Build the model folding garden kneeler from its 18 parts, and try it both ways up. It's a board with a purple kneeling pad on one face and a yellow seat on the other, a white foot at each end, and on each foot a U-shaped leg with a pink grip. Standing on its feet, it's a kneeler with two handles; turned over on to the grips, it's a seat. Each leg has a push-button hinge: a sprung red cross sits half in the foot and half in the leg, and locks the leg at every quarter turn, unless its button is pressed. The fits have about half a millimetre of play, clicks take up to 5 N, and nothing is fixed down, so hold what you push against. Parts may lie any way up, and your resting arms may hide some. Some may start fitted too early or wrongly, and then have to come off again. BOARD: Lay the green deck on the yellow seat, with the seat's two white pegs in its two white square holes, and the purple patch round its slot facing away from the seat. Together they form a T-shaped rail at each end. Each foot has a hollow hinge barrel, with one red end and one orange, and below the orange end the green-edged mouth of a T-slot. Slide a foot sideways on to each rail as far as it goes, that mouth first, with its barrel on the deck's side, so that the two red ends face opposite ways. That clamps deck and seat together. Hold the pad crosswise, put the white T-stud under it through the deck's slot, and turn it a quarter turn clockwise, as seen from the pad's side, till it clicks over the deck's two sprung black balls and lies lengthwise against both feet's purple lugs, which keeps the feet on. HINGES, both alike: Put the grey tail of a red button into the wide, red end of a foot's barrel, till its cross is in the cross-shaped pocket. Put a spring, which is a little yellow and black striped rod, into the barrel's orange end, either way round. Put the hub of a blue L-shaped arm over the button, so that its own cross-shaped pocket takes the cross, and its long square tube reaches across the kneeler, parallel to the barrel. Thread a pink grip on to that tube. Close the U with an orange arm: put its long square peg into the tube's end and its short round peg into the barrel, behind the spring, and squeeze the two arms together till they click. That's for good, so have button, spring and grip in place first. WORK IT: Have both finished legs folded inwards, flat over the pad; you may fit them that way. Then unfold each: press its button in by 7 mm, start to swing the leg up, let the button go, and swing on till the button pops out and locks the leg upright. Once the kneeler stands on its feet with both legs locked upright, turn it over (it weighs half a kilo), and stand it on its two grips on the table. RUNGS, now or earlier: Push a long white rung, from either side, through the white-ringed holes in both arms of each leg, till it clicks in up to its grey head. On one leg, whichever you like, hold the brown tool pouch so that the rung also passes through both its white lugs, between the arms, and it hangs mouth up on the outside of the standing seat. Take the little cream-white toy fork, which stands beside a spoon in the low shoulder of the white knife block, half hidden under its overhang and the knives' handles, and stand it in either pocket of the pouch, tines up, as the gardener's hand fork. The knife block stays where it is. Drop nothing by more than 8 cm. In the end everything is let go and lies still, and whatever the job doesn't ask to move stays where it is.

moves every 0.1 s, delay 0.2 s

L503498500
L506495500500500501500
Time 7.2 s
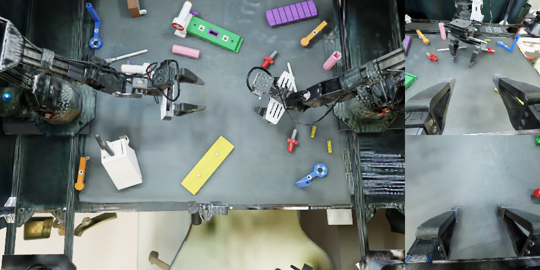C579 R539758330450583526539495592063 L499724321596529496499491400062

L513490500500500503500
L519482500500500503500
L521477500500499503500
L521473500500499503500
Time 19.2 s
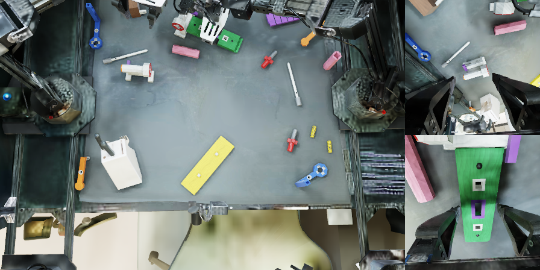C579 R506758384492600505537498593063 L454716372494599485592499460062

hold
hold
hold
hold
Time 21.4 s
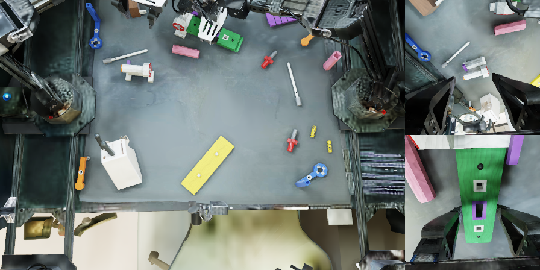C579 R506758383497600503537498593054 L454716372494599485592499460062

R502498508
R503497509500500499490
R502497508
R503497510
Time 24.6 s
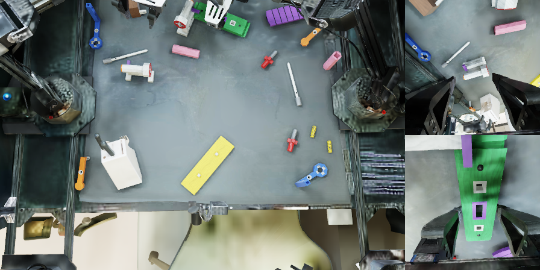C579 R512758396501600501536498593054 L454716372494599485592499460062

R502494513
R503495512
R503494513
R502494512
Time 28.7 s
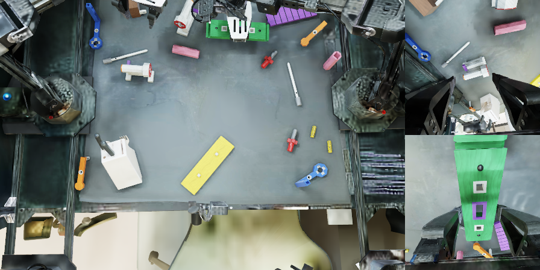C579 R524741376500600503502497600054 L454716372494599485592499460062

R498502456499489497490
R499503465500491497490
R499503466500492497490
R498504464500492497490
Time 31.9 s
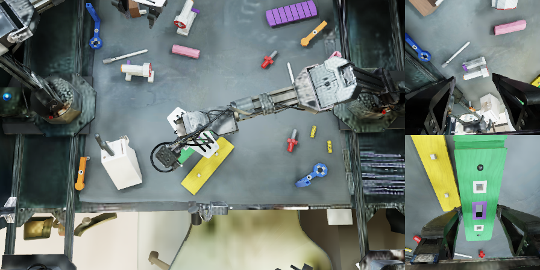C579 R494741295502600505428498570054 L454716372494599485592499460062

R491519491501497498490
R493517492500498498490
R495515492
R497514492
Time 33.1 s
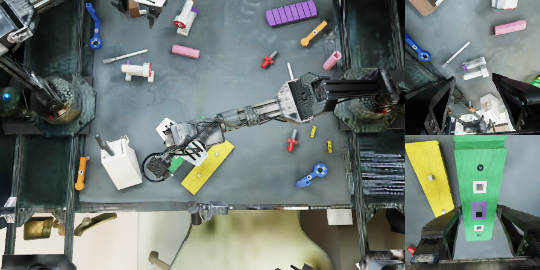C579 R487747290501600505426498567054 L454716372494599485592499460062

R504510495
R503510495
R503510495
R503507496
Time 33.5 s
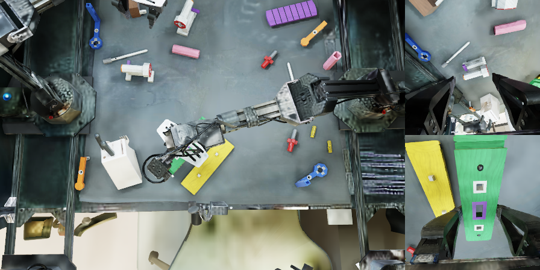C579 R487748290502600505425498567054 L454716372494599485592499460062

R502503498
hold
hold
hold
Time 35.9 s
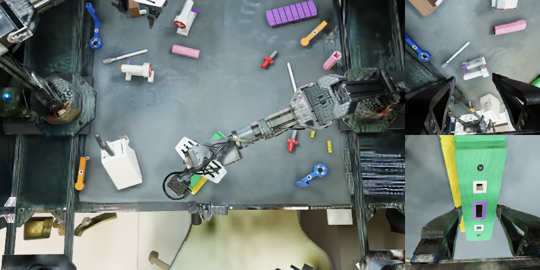C579 R501756280505600507424499565054 L454716372494599485592499460062

R504493492
R504493493
R503494493
R502495495
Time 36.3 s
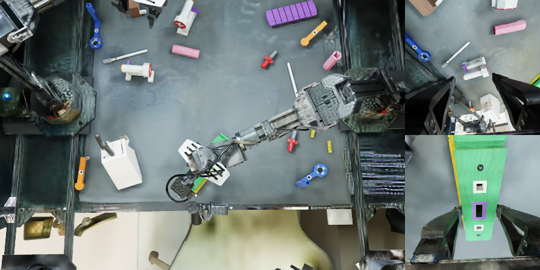C579 R502756279505600507424499565054 L454716372494599485592499460062

R501496495
R501498495
R501498495
R501498495
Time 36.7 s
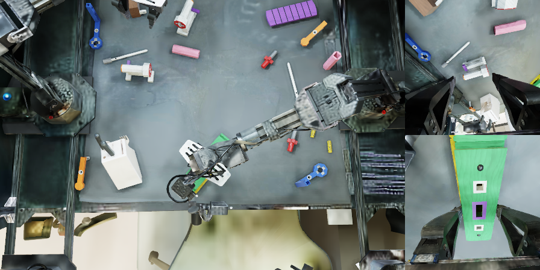C579 R503756279504600507424499565054 L454716372494599485592499460062

R501498495
R502499495
R502499495
R501498495
R502498495
R501498496
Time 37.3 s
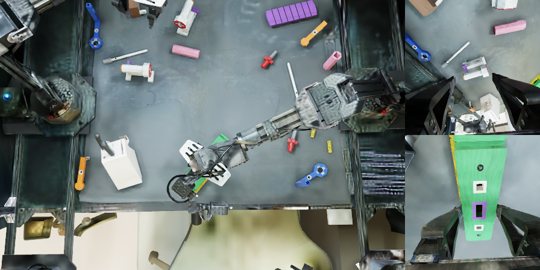C579 R503756279504600506424499565054 L454716372494599485592499460062

R501498497
R500499498
R500499502
R498498503
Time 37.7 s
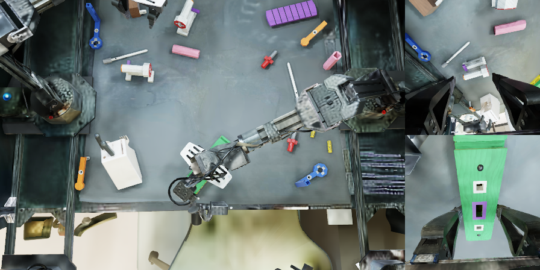C579 R503756277503600506423499564054 L454716372494599485592499460062

R498498503
R499498503
R499498503
R499498503
R499498502
R499499502
R499500502
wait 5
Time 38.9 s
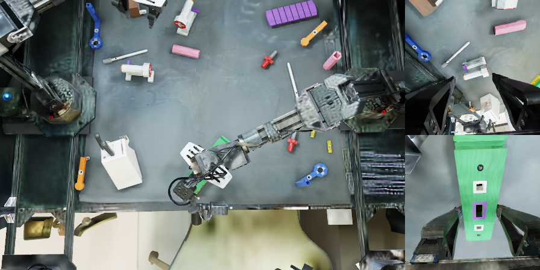C579 R503756277503600506423499564054 L454716372494599485592499460062

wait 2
R500501499
R499502499
R499502498
R498503499
R498503499
R499503500
R499503501
R500503501
R501504501
R502503499
R501503497
R501503497
R500504497
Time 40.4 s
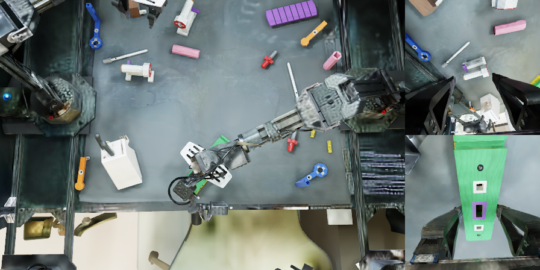C579 R503756277503600506423499564054 L454716372494599485592499460062

R498504498
R498504499
R498504499
R499505499
R500506499
R500506499
R500508499
R500511499
R501511499
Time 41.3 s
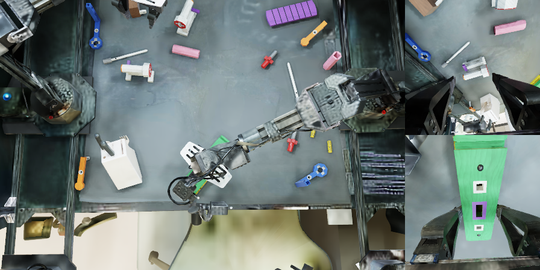C579 R503756277502600506423498564054 L454716372494599485592499460062

R502512499
R502514500
R502514499
R502513500
R502513500
R502513499
R502513501
R502513500
R502513500
R502513500
R502511500
R502509500
R502508500
R502506500
R502504499
R502502500
R502499499
R501499499
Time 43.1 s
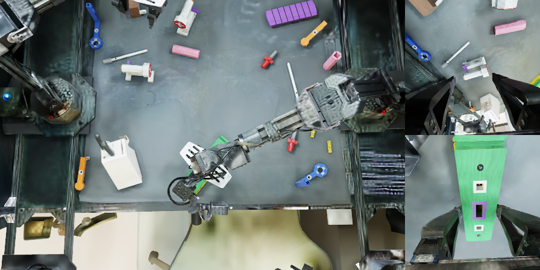C579 R503756277502600506423498564054 L454716372494599485592499460062

R500498499
R499497498
R499498497
R498498496
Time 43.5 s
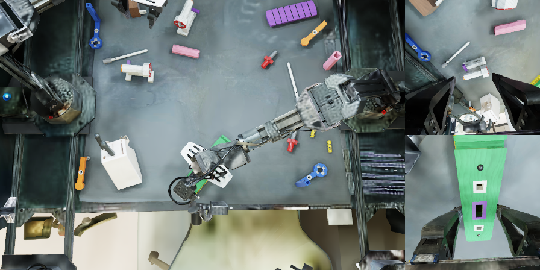C579 R504756277504600506423499564054 L454716372494599485592499460062

R498499497
R497500497
R497500496
R496500496
R496501498
R497502499
R499504499
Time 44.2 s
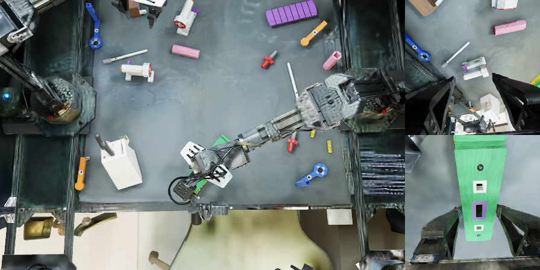C579 R503755277504600506423499564054 L454716372494599485592499460062

R500504500
R501504499
R502503498
R502503496
R501501496
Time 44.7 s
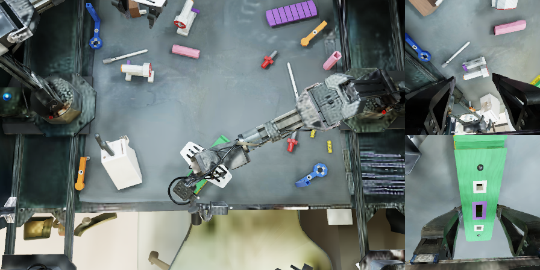C579 R503756277503600506423499564054 L454716372494599485592499460062

R500502496
R498502496
R497502497
R497503498
R498505500
R499505501
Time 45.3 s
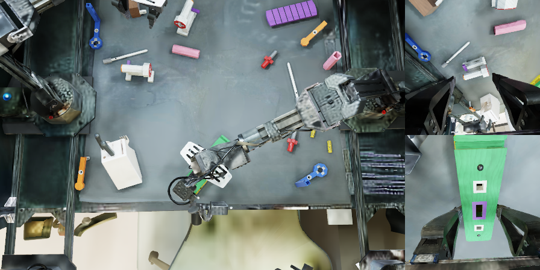C579 R503755277503600506423499564054 L454716372494599485592499460062

R501506500
R502506500
R502506499
R501504498
R501504498
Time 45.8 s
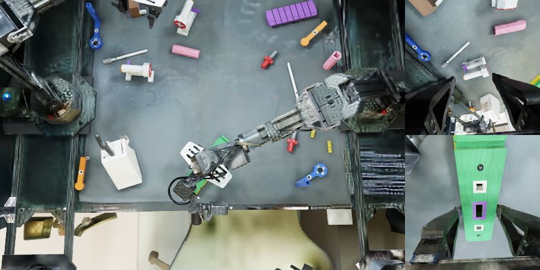C579 R503756277503600506423498564054 L454716372494599485592499460062

R501505497
R500508498
R500510498
R501511498
R502513499
R502514499
R502513499
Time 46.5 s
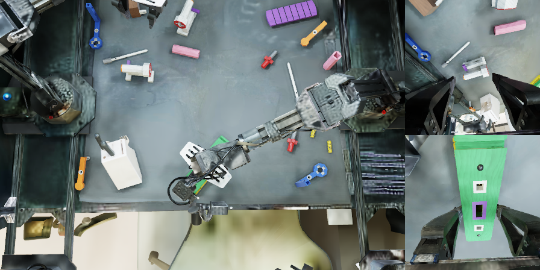C579 R503756277502600505423498564054 L454716372494599485592499460062

R502513498
R502513499
R502513499
R502513499
R502513499
R502513499
R503514498
R502513499
R502511499
R502508500
R500506502
R498502503
R492501508
R486502513
R485505516
R484506517
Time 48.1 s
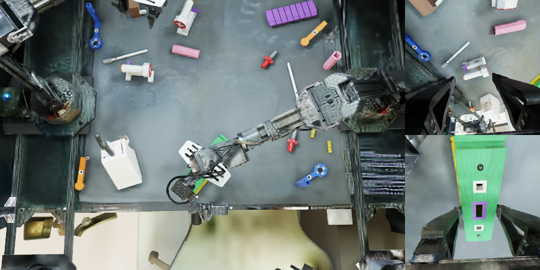C579 R501754278502600506423498564054 L454716372494599485592499460062

R485506515
R485506514
R486506514
R487506512
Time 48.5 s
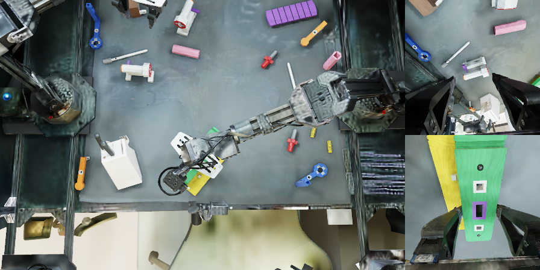C579 R496753284502600505423498564054 L454716372494599485592499460062

R489506509
R491507508
R493508506
R494508505
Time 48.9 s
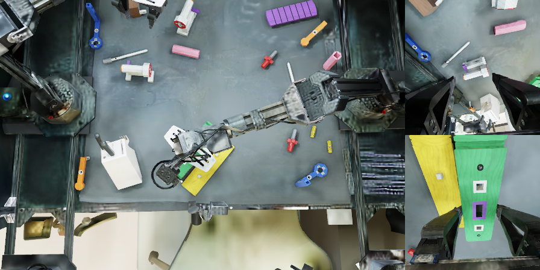C579 R492752288502600505423498564054 L454716372494599485592499460062

R494508505
R497509501
R500509498
R502510496
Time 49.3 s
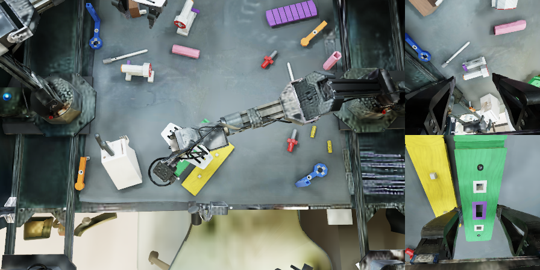C579 R490751289502600505423498564054 L454716372494599485592499460062

R502511495
R503510496
R503509497
R502509497
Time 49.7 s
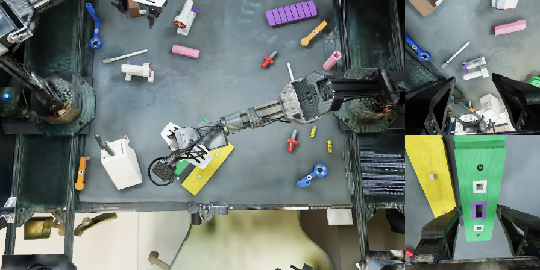C579 R490752289502600505423498564054 L454716372494599485592499460062

R502508496
R502508496
R502507497
R502507497
R502505497
R501504499
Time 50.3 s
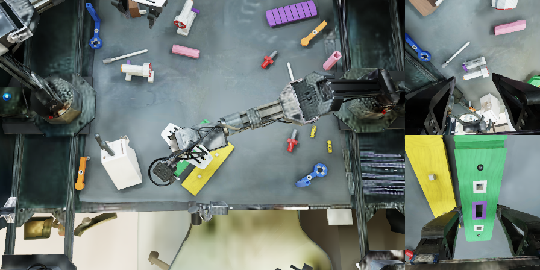C579 R490753289502600506423498564054 L454716372494599485592499460062

R501503500
hold
hold
hold
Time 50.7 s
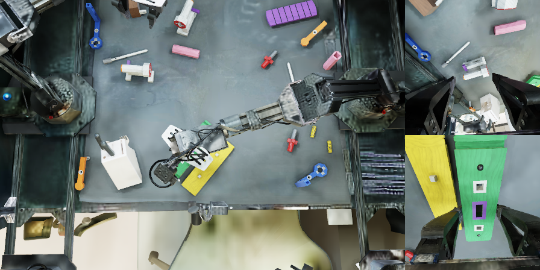C579 R491754288503600506423499564054 L454716372494599485592499460062

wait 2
R503499498
R505499495
R511498488500499501490
R514493482
R516488477498498503490
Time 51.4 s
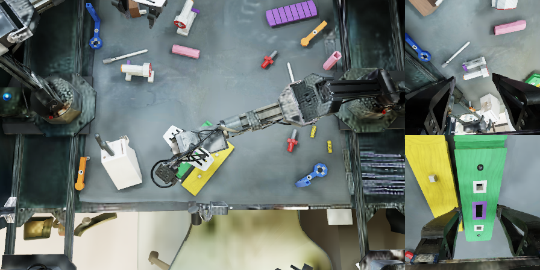C579 R492756288505600507424500564054 L454716372494599485592499460062

R516486478498498503490
R510486485498499503490
R508487489
R508489489
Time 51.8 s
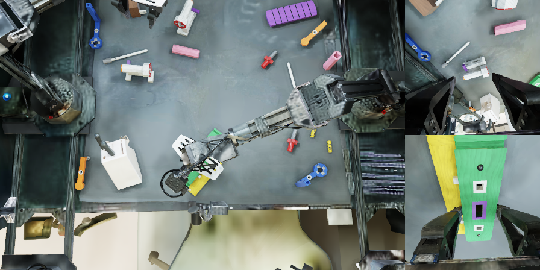C579 R498757282505600506422500563054 L454716372494599485592499460062

R508489489
R507489488
R504489491
R503489493
